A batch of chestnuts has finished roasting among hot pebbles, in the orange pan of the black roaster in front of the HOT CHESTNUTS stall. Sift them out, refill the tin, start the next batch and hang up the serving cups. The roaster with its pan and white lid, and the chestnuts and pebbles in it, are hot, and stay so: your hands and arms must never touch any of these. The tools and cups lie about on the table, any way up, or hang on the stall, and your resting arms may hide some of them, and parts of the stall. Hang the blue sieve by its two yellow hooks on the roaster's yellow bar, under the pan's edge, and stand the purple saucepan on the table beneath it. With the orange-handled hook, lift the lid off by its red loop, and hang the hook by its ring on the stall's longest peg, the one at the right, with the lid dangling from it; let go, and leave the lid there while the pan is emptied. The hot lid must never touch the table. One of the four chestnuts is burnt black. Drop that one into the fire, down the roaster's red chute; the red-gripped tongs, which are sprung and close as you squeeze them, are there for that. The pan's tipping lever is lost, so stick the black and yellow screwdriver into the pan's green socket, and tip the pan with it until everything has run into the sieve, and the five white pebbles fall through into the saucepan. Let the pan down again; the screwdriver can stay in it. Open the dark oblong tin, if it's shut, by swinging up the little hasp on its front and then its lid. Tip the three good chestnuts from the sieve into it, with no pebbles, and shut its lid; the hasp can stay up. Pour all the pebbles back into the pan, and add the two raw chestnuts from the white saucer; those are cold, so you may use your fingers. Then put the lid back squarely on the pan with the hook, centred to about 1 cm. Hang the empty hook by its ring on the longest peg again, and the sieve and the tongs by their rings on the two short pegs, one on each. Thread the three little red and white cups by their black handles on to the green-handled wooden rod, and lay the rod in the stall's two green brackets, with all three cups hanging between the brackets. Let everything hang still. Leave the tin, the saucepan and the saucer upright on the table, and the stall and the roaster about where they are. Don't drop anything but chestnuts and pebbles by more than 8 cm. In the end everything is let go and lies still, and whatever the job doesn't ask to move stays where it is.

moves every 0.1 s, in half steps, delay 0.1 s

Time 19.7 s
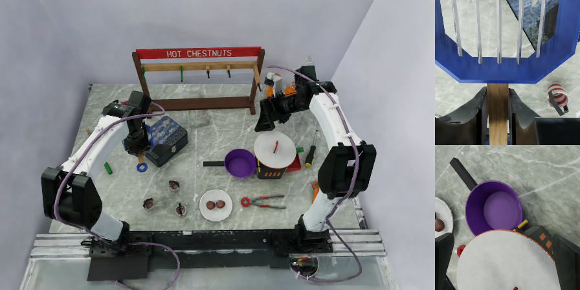C558 R544684386432571517561543567087 L437699368483595527595508531016

R551440475465544522500 L581498526493564496490
R551432481467544522500 L582500524491564498490
R546430487473540522500 L585502521493564496490
R537434488477536520500 L588504518491564495490
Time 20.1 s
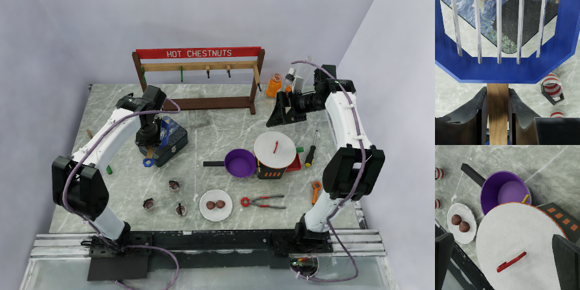C558 R554678385431569522570557543087 L448698372490596528599510502016

R517452486483522514500 L590508515491564495490
R503464487488512511500 L592510514491564495490
R494474489493504508500 L593512509491564495490
R494480492498502506500 L594512505491564495490
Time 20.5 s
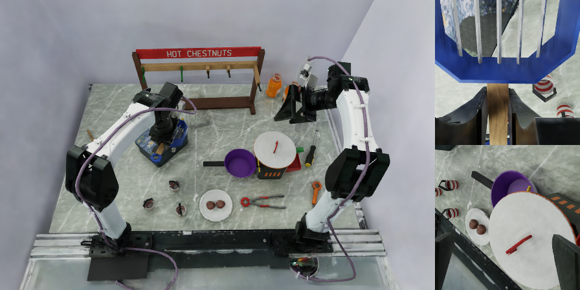C558 R559673385431567525572563530087 L460698376497596526596511474016

R494482495 L592514501492564493490
R494482498 L592516498491564492490
R494482498 L590516494492564491490
R496484499 L590516494492564491490
